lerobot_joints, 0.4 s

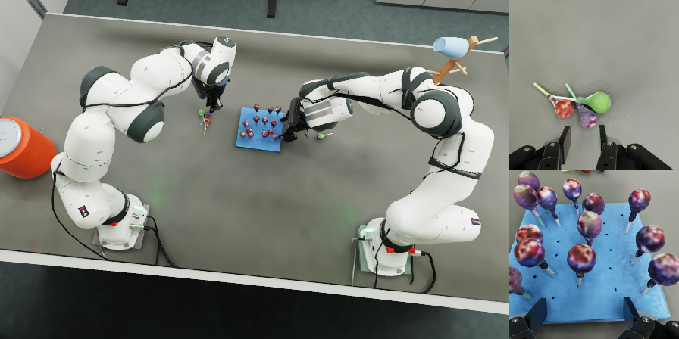R joints -3 42 46 -121 86 175 -142, 433 -80 21, 5 67 -74, 100 -7 1, 84. L joints -52 36 22 -102 -7 118 -149, 493 239 55, -19 26 -95, 85 52 -3, 35. Camera -200 -5 1206, 34 2 -94, 9 -100 2
{"right_j1.pos": -2.7, "right_j2.pos": 42.2, "right_j3.pos": 45.5, "right_j4.pos": -121.2, "right_j5.pos": 86.1, "right_j6.pos": 174.6, "right_j7.pos": -141.9, "right_grip.pos": 94, "left_j1.pos": -52.2, "left_j2.pos": 35.7, "left_j3.pos": 22.2, "left_j4.pos": -102.0, "left_j5.pos": -6.9, "left_j6.pos": 117.7, "left_j7.pos": -148.8, "left_grip.pos": 40}

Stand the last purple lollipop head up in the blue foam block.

{"right_j1.pos": -2.3, "right_j2.pos": 44.5, "right_j3.pos": 44.6, "right_j4.pos": -120.6, "right_j5.pos": 86.1, "right_j6.pos": 174.9, "right_j7.pos": -143.6, "right_grip.pos": 95, "left_j1.pos": -53.3, "left_j2.pos": 36.2, "left_j3.pos": 23.5, "left_j4.pos": -103.9, "left_j5.pos": -6.8, "left_j6.pos": 119.9, "left_j7.pos": -150.1, "left_grip.pos": 40}
